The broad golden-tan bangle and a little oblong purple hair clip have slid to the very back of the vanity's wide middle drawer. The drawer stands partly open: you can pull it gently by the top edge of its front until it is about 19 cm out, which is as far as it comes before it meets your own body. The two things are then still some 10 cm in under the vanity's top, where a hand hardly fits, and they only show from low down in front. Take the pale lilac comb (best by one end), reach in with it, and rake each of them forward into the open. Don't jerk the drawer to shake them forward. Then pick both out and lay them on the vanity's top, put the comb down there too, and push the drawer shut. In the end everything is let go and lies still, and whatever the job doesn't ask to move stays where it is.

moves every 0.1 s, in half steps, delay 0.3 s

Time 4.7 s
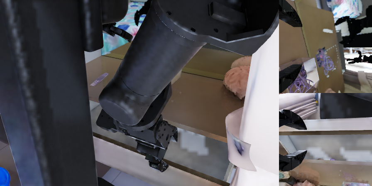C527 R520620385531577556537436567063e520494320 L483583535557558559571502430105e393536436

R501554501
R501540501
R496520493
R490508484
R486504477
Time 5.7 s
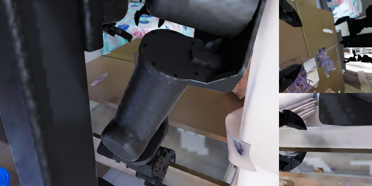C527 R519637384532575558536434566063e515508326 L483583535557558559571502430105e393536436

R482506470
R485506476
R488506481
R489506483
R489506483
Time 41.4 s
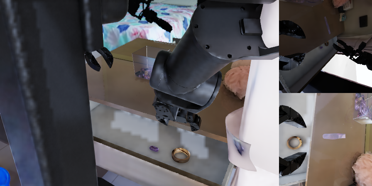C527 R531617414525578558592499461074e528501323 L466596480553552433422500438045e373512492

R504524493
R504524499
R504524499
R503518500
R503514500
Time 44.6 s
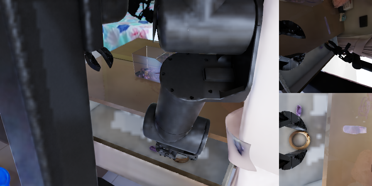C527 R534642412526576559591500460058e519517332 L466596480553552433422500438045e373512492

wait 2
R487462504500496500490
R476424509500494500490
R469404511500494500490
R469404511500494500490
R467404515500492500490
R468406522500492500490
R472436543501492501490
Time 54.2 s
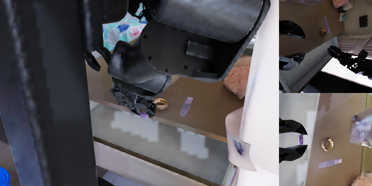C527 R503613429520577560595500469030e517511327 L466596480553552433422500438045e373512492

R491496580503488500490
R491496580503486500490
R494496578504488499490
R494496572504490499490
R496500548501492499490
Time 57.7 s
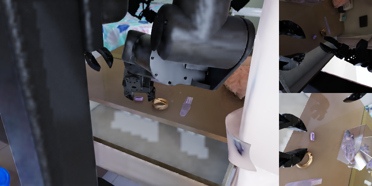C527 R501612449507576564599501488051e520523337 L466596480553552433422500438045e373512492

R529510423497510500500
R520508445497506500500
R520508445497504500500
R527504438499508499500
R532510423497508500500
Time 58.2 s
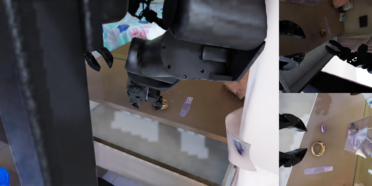C527 R506613436512576564598501481051e523513329 L466596480553552433422500438045e373512492

R518508447
R517508445499506499494e499470484
R517504437500508500494e495464483
R516510418497508500495
R511508445497506500500
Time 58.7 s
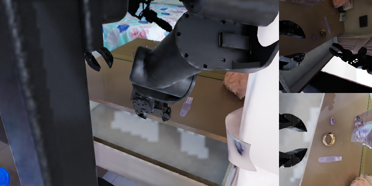C527 R512614423515576563597501476050e526505325 L466596480553552433422500438045e373512492

R504510444497504500483
R504506435499506499484
R501512417496506498488
R498508443497504500495
R497508445497504500480
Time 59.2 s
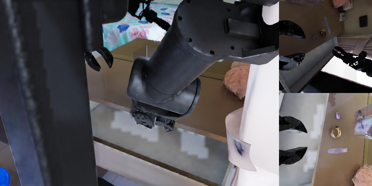C527 R515615409519576562595501470038e525499322 L466596480553552433422500438045e373512492

R499506438500506500481
R495512419497506500486
R496510443497504500495
R496508446499504501487
R496506438500506500488
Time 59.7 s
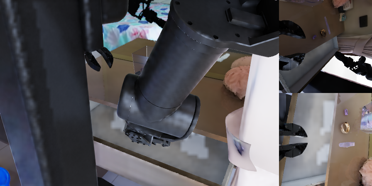C527 R514617393522576561594500465015e523495320 L466596480553552433422500438045e373512492

R492512419497506500494
R493508446
R495528457499504499500
R498548460
R498546466499504501500
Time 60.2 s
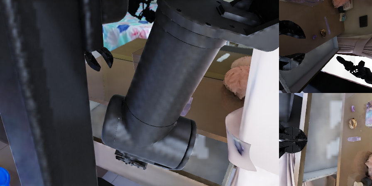C527 R513619378524577560592500462000e519494320 L466596480553552433422500438045e373512492

R507552490
R508564509
R508546509
R515518519
R519504526
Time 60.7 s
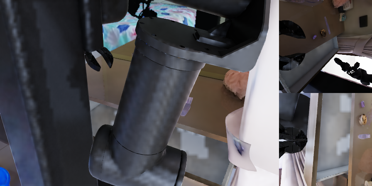C527 R512630371525577559592501460000e514502323 L466596480553552433422500438045e373512492

R529500545503500497500
R537500553506500494500
R541500560510500493500
R551494576516502493500
R555492583516502493500
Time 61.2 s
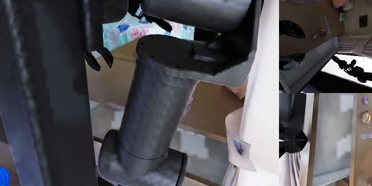C527 R514635377525577559592501460000e514507326 L466596480553552433422500438045e373512492

R552492580514502492500
R550492579514502492500e495524515
R552494578514502492500e495526518
R552494578514502492500
R551492576514502492500
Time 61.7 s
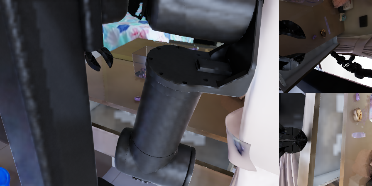C527 R522635391527571564592501460000e516512328 L466596480553552433422500438046e373512492

R548492573513502493500
R545494568513502493500
R537492550510502496500
R532492542507502496500
R526494536506502497500
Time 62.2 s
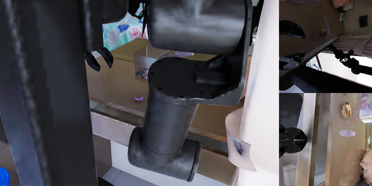C527 R531636407530564570592500460000e515518332 L466596480553552433422500438046e373512492

R526494536506502497500
R525492535506502497500
R519492523
R517492520
R518492522
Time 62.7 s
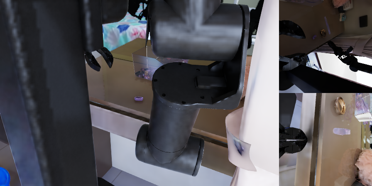C527 R535636414532561573592500460000e516521335 L466596480553552433422500438046e373512492

R521492525
R521492525
R522492526
R519490523
R518490519
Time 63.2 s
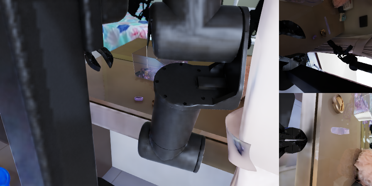C527 R536636417532561573591500460000e517522336 L466596480553552433422500438046e373512492

R517488517506500497500
R517488517506500497500
R518488516506502497500
R518488516
R517488517
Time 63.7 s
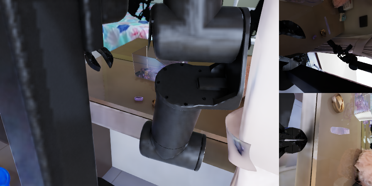C527 R537636418531561573592501460000e517523336 L466596480553552433422500438046e373512492

R517488517
R518488516
R518488516
R517488517
R517488517
R518488516
R518488516
R503474494504502496522
R492464474504502496522
R483466461501500499519
R488486467499500501508
R489486474500500500540
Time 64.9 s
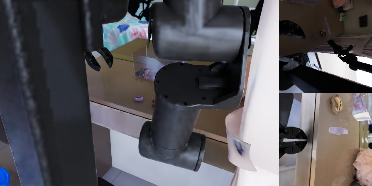C527 R537633417533559574591500459009e517522335 L466596480553552433422500438046e373512492

R491484476501500499539
R487488471499500499529
R491492476497500500511
R495492480
R499492484
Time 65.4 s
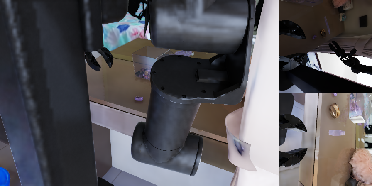C527 R533629411533558574591500460053e516517332 L466596480553552433422500438046e373512492

R498492486
R498492486
R496492484
R497494489
R502498493
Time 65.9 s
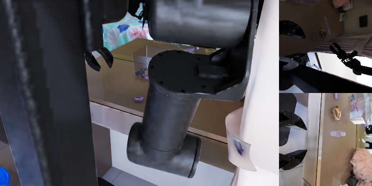C527 R531627407532559574591501460059e515514330 L466596480553552433422500438046e373512492

R504500496
R504500499
R504500499
R503498497
R503500497
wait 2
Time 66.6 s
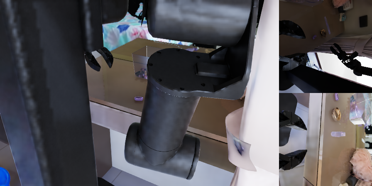C527 R530626406532559574591500460059e515513329 L466596480553552433422500438046e373512492

hold
hold
hold
hold
hold
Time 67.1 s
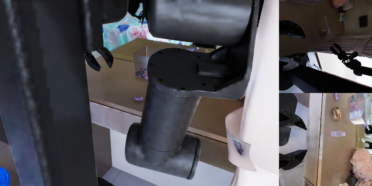C527 R530626405532559574591500460059e515513329 L466596480553552433422500438046e373512492

hold
hold
hold
hold
hold
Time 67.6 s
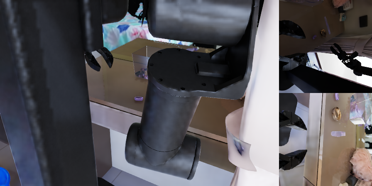C527 R530626405532559574591500460059e515513329 L466596480553552433422500438046e373512492

hold
hold
hold
hold
hold
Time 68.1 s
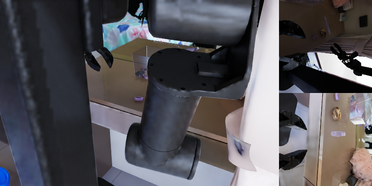C527 R530626405532559574591500460059e515513329 L466596480553552433422500438046e373512492

done
